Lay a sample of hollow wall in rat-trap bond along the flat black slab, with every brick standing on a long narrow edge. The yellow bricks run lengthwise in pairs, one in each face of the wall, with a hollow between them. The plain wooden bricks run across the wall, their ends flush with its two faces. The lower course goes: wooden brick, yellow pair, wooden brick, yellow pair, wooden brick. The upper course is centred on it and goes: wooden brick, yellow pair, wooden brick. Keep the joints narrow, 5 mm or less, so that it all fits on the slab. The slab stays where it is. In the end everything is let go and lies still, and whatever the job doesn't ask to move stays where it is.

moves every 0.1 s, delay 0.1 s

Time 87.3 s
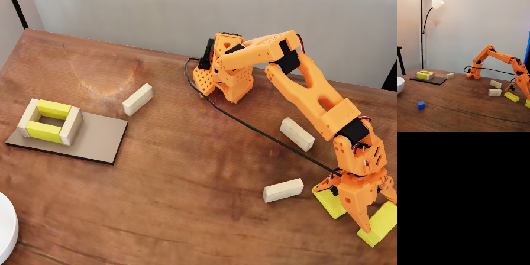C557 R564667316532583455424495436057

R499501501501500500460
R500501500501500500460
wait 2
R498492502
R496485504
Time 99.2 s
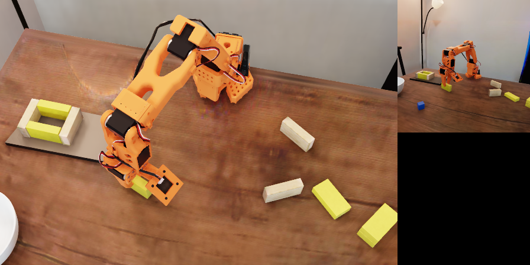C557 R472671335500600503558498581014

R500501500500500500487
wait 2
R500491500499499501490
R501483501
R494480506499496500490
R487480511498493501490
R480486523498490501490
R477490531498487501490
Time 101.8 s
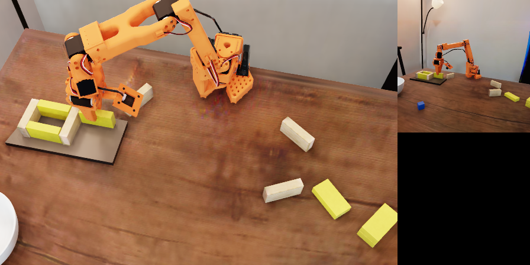C557 R455668364500600501522499598014

hold
hold
hold
R500500500500500501540
R499500500500500501540
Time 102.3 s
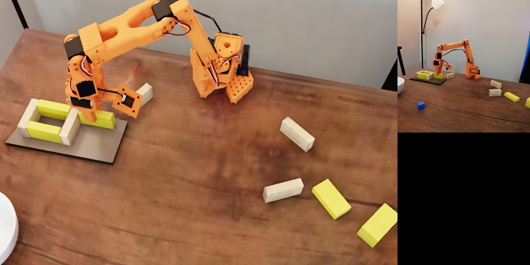C557 R454669365500600501522499598017

R500499500500500500540
R499499500500500500524
R500499500500500500512
R500500500
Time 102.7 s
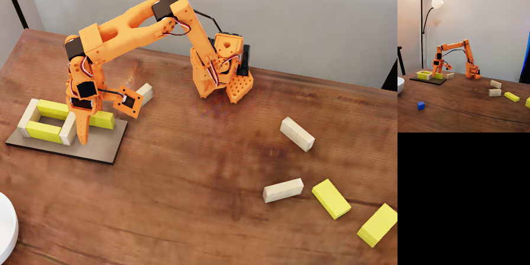C557 R455669365500600501522499598062

hold
hold
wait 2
R500493501
R500486502500500501500
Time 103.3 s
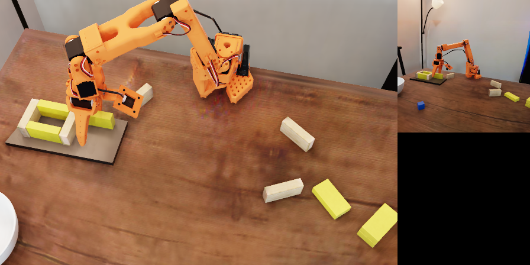C557 R455669365501600501522498598065

R501478496499499503500
R502472488498498504500
R508471472498494505500
R514472459496491507500
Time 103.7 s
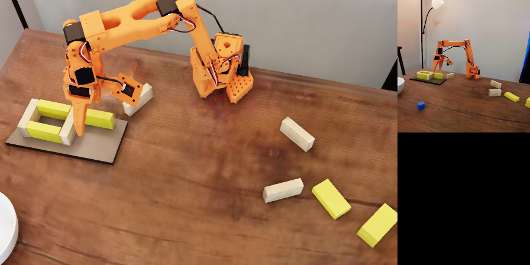C557 R456661363499600501521500598065

R524482449496489505500
R532492445497488502500
R541496447498486500500
R545498452498487500500
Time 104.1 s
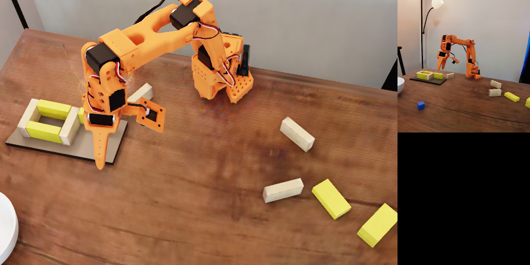C557 R467654343493600494506506600065

R551501458499487499500
R556501464499487499500
R560500470498487499500
R562500475497487499500
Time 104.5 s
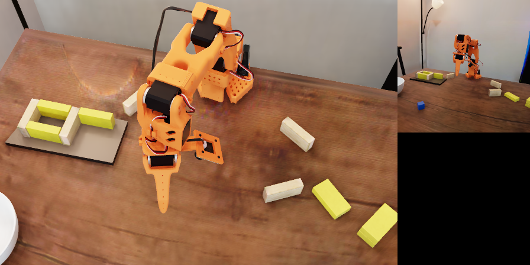C557 R488653327495599490488509599065

R565500483498487499500
R567500490499487498500
R567501499499487498500
R567502506499488498500
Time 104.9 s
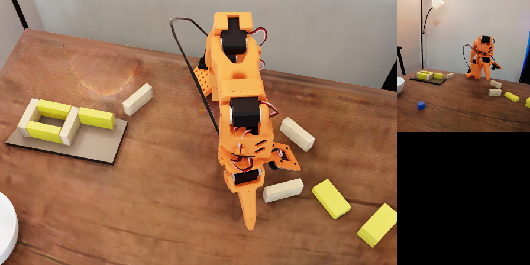C557 R515653321500599487471513595065

R565508514502488498500
R562515520504488500500
R552525521507489502500
R543533522509491505500
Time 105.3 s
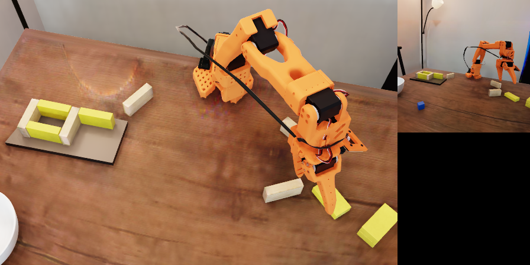C557 R540658329502600492456508590065

R528532518509494506500
R518525514507496505500
R509512507503499503500
R506504504
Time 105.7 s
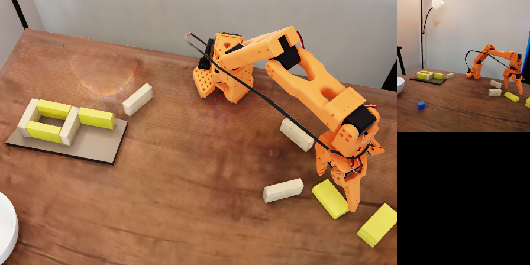C557 R549669335494600503450494587065

R504500501
R503500502
R503500503
R503501503
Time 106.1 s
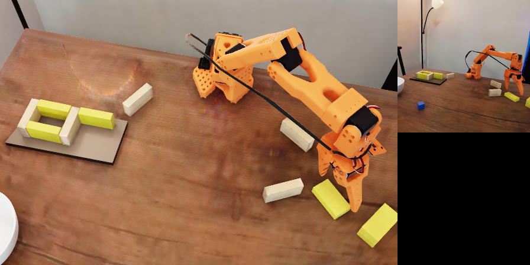C557 R550669335495600503450495586065

R502500502
hold
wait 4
R501508500500498500500
R501515500500497500500
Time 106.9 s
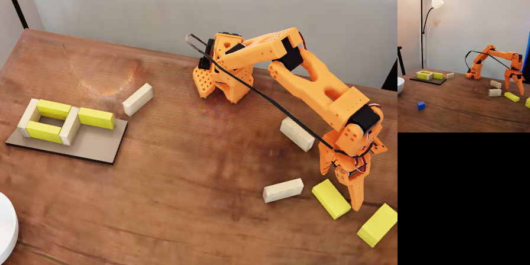C557 R551669335495600502449495586065

R500517500
R499515500
R499509500
R499504501
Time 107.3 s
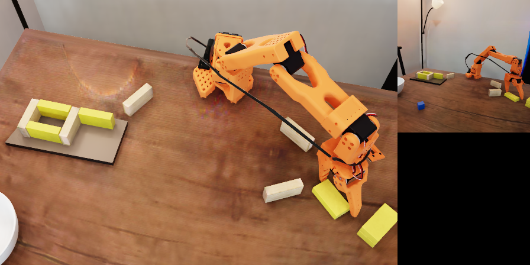C557 R551675335495600502449496586065

hold
hold
hold
hold
hold
